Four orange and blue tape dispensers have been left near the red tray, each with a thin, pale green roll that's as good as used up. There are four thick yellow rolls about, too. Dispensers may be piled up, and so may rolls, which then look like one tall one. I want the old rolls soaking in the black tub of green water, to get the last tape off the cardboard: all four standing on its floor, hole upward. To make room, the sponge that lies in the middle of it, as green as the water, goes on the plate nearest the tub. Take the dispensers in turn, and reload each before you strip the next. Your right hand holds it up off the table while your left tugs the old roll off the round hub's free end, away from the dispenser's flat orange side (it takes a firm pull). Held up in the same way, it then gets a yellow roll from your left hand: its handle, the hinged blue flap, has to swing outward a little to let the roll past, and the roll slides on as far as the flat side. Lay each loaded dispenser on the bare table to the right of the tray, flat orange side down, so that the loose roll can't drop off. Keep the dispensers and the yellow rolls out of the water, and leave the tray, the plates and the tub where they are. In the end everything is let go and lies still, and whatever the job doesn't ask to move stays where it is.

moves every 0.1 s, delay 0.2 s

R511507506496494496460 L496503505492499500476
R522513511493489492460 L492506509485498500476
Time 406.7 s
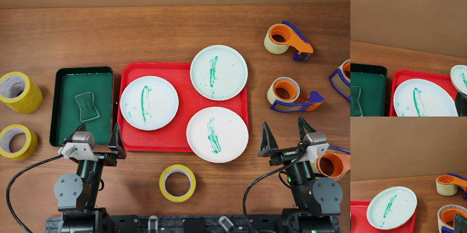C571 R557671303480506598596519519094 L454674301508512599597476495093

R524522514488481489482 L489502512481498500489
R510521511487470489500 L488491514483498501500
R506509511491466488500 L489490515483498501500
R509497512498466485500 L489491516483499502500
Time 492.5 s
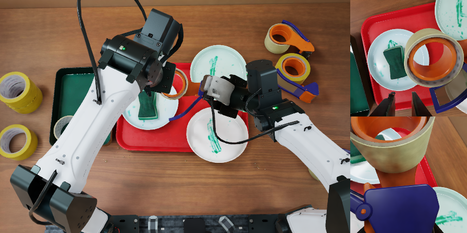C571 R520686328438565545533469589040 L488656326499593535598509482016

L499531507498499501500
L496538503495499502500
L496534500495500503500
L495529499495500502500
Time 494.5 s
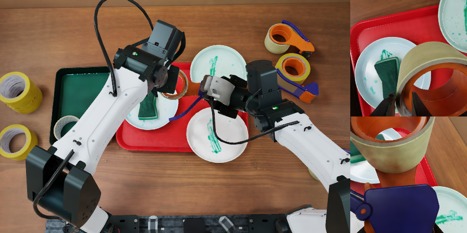C571 R520687328439565545533470589040 L490671332499593537598508482016

L499502499499500500484
L499501500499500500484
hold
hold
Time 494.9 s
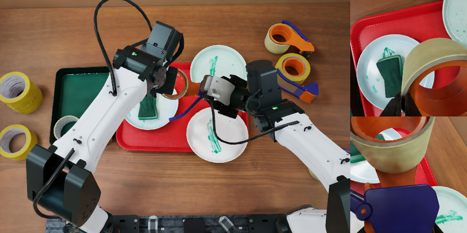C571 R520687328439565545533470589040 L489673332498593536598509482005

hold
hold
hold
hold
hold
hold
R499498500
R499498500
R499498500
R500498500
R500498501
R499498500
R499498500
R500498501
R500498501
R500498501
R499498500
R500498501
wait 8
R499499500500501498490 L499492499501500499496
R500499500499502497490 L497486499501501497496
R501499501498504495490 L496479499502502496496
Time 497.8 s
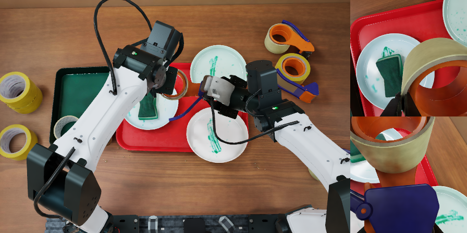C571 R520687328438565544533470590040 L488673332498594535598509482004

R503499503499506493490 L496472500504503494496
R505501504499507492490 L496467501505503494496
R506504504499508492490 L497463500506503493496
R508507504499508492490 L499465501507503493496
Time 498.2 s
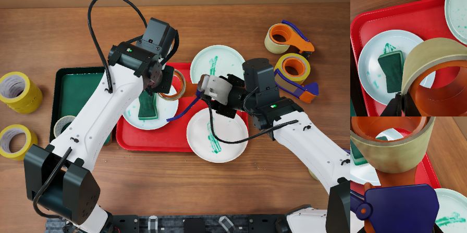C571 R518685327439567542532472590040 L486671332500595532598507482004

R511511504498509491490 L501465500507503493496
R513514503497509490490 L501463499508503493496
R514515504497509490490 L502462499508503492496
R515518504497509489490 L502462499508503492496
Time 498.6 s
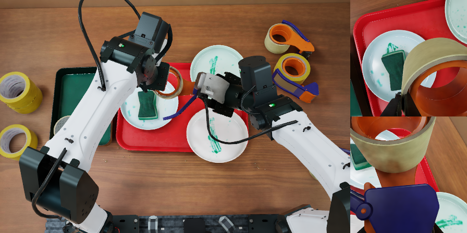C571 R516682327440567543532471590040 L484668332501595531598505481004

R516521504496510489490 L502460498509503492496
R517523504496510488490 L503460498509503493496
R518525504496511488490 L504460498509503493496
R519526504495511487490 L504459498510503492496
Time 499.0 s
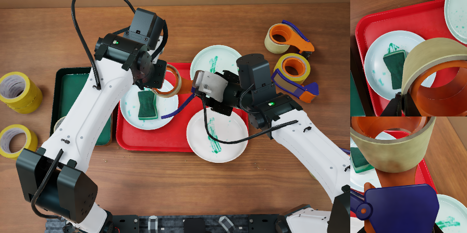C571 R515680327440567544532471590040 L483666332503595531598504480004

R520529504495511487490 L506461498510503492496
R521530504495511488490 L506463498510502493496
R521531503495510488490 L506463498510502493496
R520530503495510489490 L507463498510502493496
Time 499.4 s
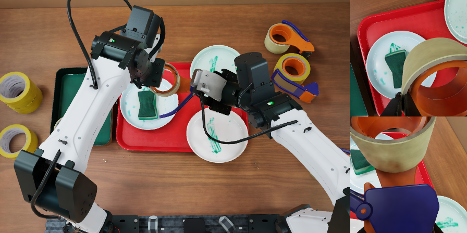C571 R514678327441568544533470590040 L482665332503595531598503480004

R520530503495510489490 L507463498510502493496
R520529504496510489490 L507463498510502493496
R519528504496509489490 L506465497509502493496
R517527502496507491490 L504472498508501495496
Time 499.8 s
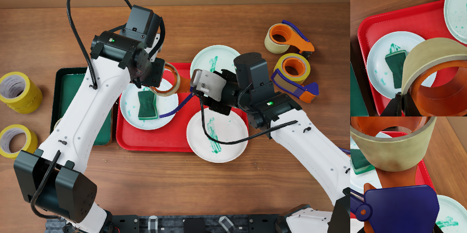C571 R515679328443569545534470589040 L483664332504595532598502479004

R505509499499502497490 L499495501
R498493501503499502490 L499519502496499503496
R495489502503498503490 L498524503494499504496
R495489501502498503490 L498523502494499504496
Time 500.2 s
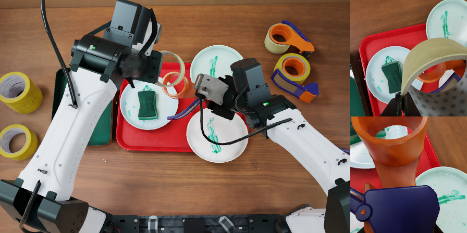C571 R521688327456578545539471588040 L484650331514589543597496477004

R495490500502498503490 L498519500495499503496
R495490500502498503490 L498511499497499502496
R496491500502498503490 L498503499
R497492500502498502490
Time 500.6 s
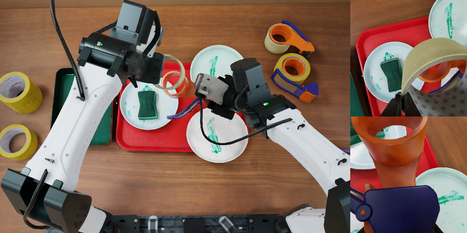C571 R520688328456577545538471588040 L484655331512592539597497477004

R498494501
R499497501
R500498501
R500498502
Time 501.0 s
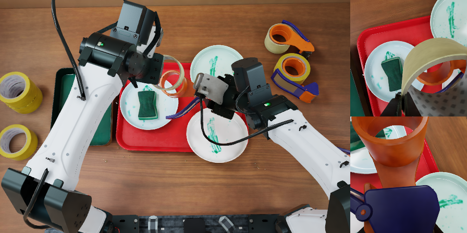C571 R520686327453576545538471588040 L484656331511592539598498478004

R500498502
R500498502
R500498502
R500498502
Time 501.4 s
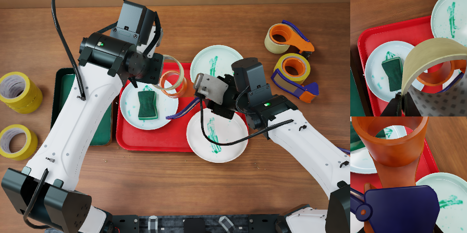C571 R520686327453576545537471588040 L484656331510592539598498478004

R500498501
R500498502 L486504503497497500496
R500498501 L471507507493494501496
L462509510491492501496
L461507515493492500496
L463503516495494499496
L464503515495494498496
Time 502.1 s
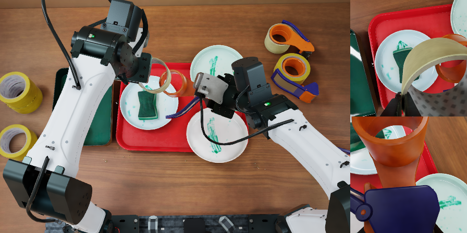C571 R519686328453576546537470588040 L474660333504596529599500488004

L477500512498497498496
L477503512497497498496
L474504512496497498496
L465508514495495498496
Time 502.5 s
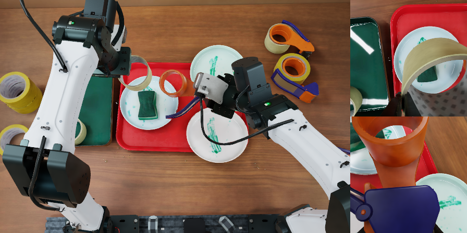C571 R519686328453576546537470588040 L463664337500598521600500497004

L475505511497497499496
R500500500500500501490 L477506511498497499496
R500500500501499502490 L475507512497497499496
R500500500501498503490 L466512514495494499496
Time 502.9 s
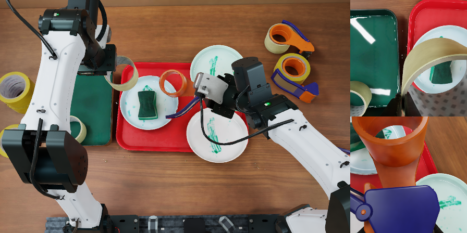C571 R519686328453576546537470588040 L454669340499599513600501505004

R499502498500498503490 L474509511497496499496
R499505496500497502490 L475511511497497499496
R499507495500496503490 L474510512497497499496
R500509494499496502490 L470513513497495500496
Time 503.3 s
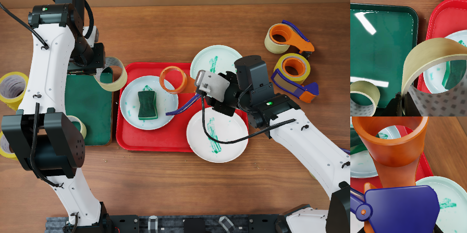C571 R519684329451573548538469587040 L445674343498600506599501512004

R501512491498496502490 L474512511497496500496
R501514490497497501490 L479509509498497500496
R501514490496498500490 L482505509500498500496
R501513491496498499490 L483504508500499500496
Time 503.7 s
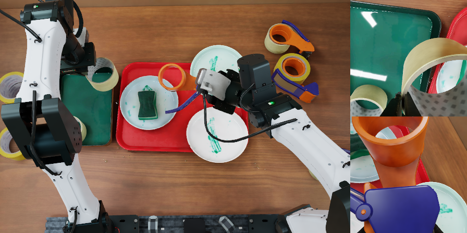C571 R519683330448570548537467587040 L438680346498600500598502518004

R501513492497499499490 L484504507499499500496
R501512493497499499490 L486503507
R501508495 L487502507500500501496
R500503498 L488501506
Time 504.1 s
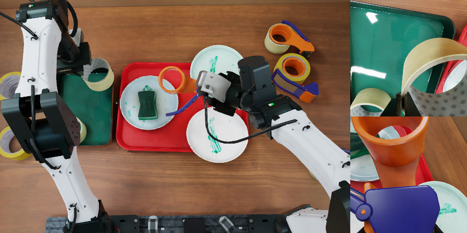C571 R519685329447571547536469588040 L434683348499600497598502521004

R500502499 L488501506501499501496
R500502499 L488501505
L489500505
L491498505
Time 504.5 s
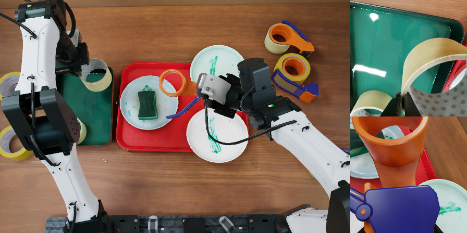C571 R520686328447571546535470588040 L431685349498600495597503522004

L494497505
L494496505
L495496505
L495496505
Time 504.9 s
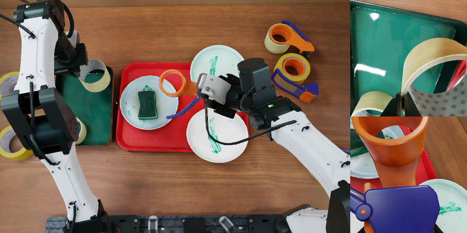C571 R520686328447572546535470588040 L430686349498600494597503523004

L496497503
L497499501
hold
hold
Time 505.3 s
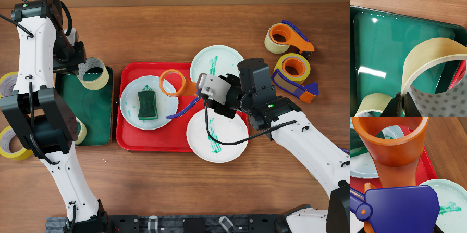C571 R520686328447572546535470588040 L429685350498600496597503523004

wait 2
L499508502
L498517504500500501496
L498525503
L499532497
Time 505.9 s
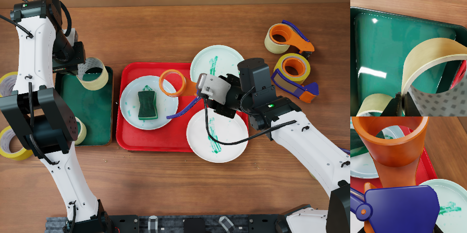C571 R520686328447572546535470588040 L429685351498600497597503522004

L501526493496500500496
L501523493497500500496
L501521494
L501520494
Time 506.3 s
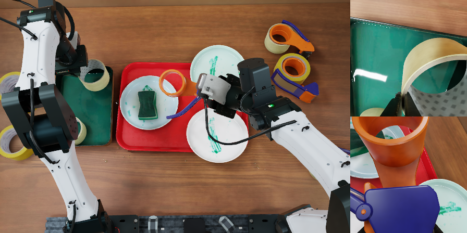C571 R520686328447572546535470588040 L428692352497600498597504522004

L501517493
L501513494
L501513494
L501512495
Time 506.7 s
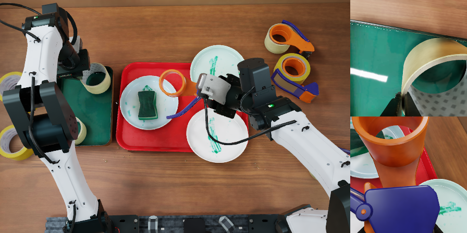C571 R520686328447572546535470588040 L428697352497600498597504522004

L501513495
L501514495
L501513495
L501511495
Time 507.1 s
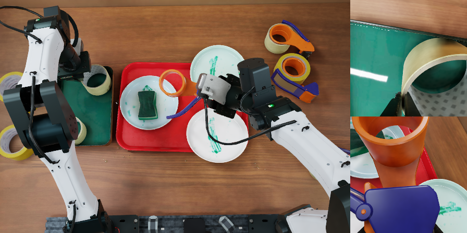C571 R520686328447572546535470588040 L428699351496600498598504522004

L501509495
L501508495
L501508495
L501508495
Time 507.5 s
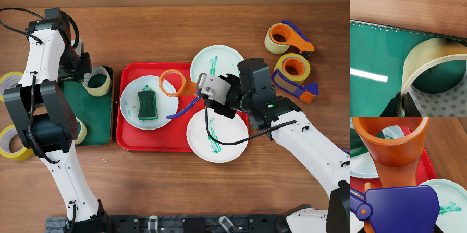C571 R520686328447572546535470589040 L428700351496600498598504522004

L501505496
L501503497
hold
hold
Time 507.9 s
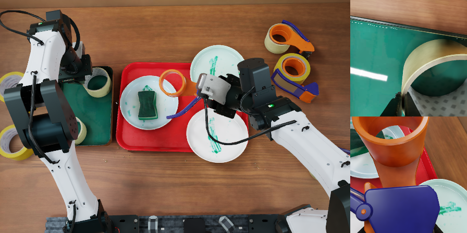C571 R520686328447572546535470589040 L428702350497600497598504522004

hold
hold
L500499500500499500514
L500499500500499500509
L500499500500499500505
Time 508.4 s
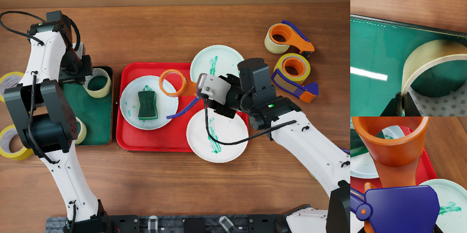C571 R520686328447572546535470589040 L429703350497600497598504522006

hold
hold
hold
hold
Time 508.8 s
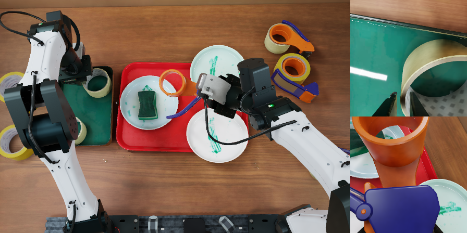C571 R520686328447572546535470589039 L429703350497600497597504522013

L500494500
L499488500
L498483500
L496478503
L492476503504500501523
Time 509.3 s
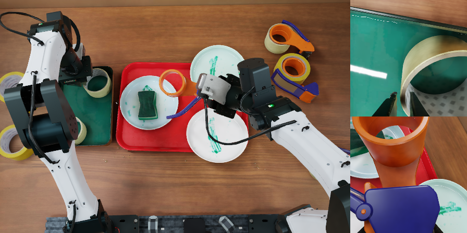C571 R520686328447572546535470589039 L429702349497600494597504522013

L489475500504500501523
L481472493504500501511
L474468488506501501500
L469465482506501501500
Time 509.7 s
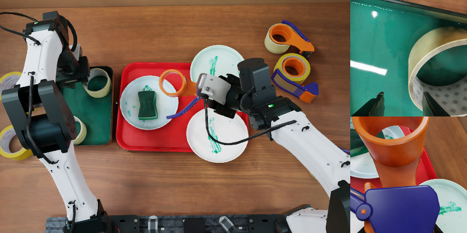C571 R520686328447572546535470589039 L427701347498600492597504524035

L468467476505502501500
L470472475504503501500
L472477473503503501500
L471478472503503500500
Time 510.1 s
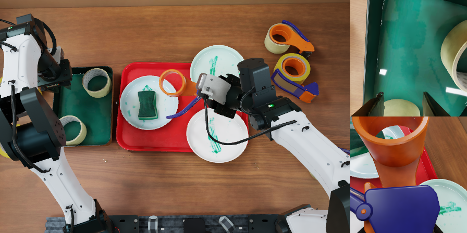C571 R520686328447572546535470589039 L416695341498600494596504528035

L471478472503504501500
L470478472504504501500
L471479472504504501500
L471481473503504501500
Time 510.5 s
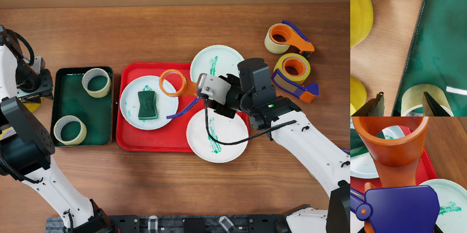C571 R520686328447572546535470589039 L405692332499600494595503530035

L471483473503504501500
L471485472503504501500
L471485471503504501500
L471485472503504501500
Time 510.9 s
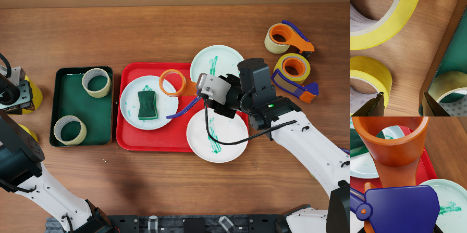C571 R520686328447572546535470589039 L394690322499600494595503532035

L471486473503504501500
L474487475503505501500
L482487484503505501500
L485488488503505502500
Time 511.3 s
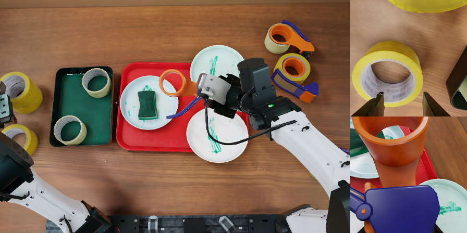C571 R520686328447572546535470588039 L383690312500600494594502534035

L486489491503505502500
L485490491503504502500
L486491492503503502500
L488491496503504502500
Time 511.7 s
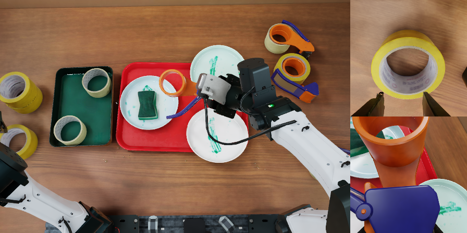C571 R520686328447572546535470588039 L378690307500600494594502533035

L490491498503504502500
L490492499503503502500
L490492499503503502500
L489493499503503502500
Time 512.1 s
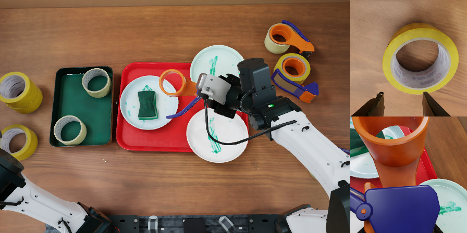C571 R520686328447572546535470588039 L375690303501600494594501533035

L489493500503503502500
L491493502503503502500
L493493504502503502500
L494493505502503502500
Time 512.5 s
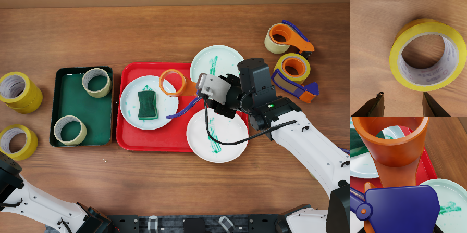C571 R520686328447572546535470588039 L373690301501600494594501533035

L494494505502503502500
L495494505502503501500
L496495505502502501500
L497496504
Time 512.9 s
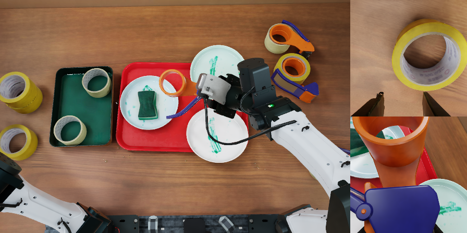C571 R520686328447572546535470588039 L372689301500600495595502533035

L499499502
hold
hold
hold
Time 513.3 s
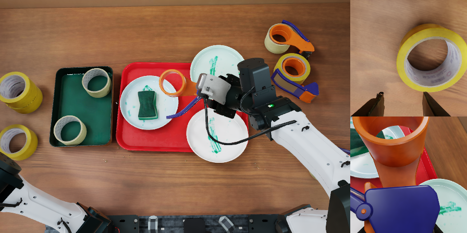C571 R520686328447572546535470588039 L371688302498600496595503531035

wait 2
L499512499501500500500
L497524498
L499533495
L504536492499500498500
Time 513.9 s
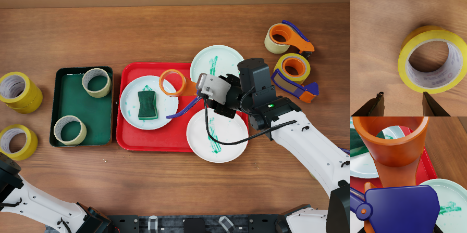C571 R520686328447572546535470589039 L370689303497600498595504531035

L506532493
L507521494
L506517495
L505517496
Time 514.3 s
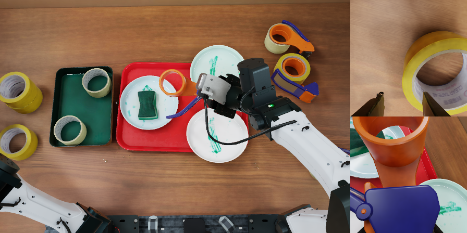C571 R520686328447572546535470589039 L369698302496600498595504531035

L506519496
L507518495499500497500
L506517495499500497500
L506516496
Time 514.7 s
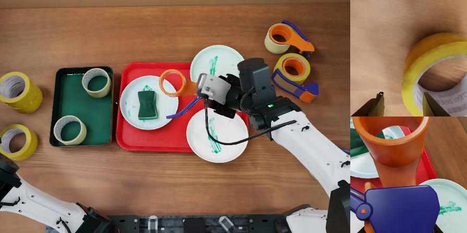C571 R520686328447572546535470589039 L369701302496600499595505531035

L506517496
L507516495
L507513495
L506510495
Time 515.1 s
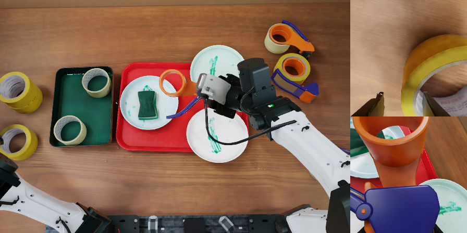C571 R520686328447572546535470589039 L369704302496600499595504531035

L506508496
L506508496
L506508496
L506508496
L504506497
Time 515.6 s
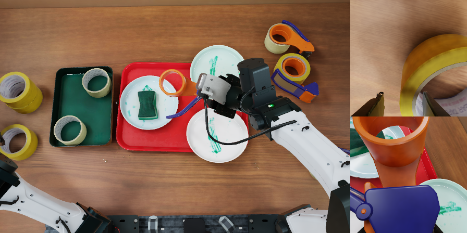C571 R520686328447572546535470589039 L369705302497600498595504531035

L502503498
L501501499500500500464
L501500499500500500464
L500500500500500500486
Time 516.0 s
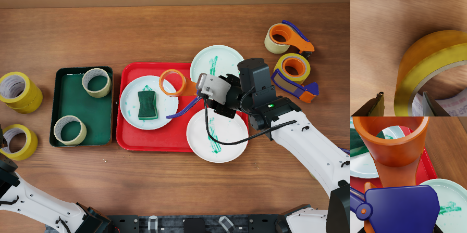C571 R520686328447572546535470589039 L370707301498600498595503531025

L500500500499500500488
L501500500499500500488
L500500500499500500489
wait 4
L501486500
L502472500
L505458503500501502490
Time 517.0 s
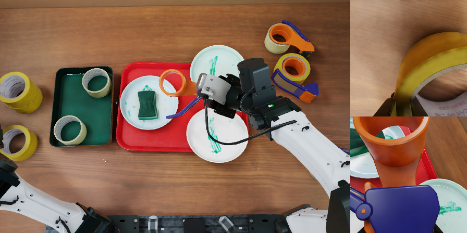C571 R520686328447572546535470589039 L370707301498600498595502531012

L503444511502502507490
L514432515502503510490
L523420519503504514490
L516434520504503514490
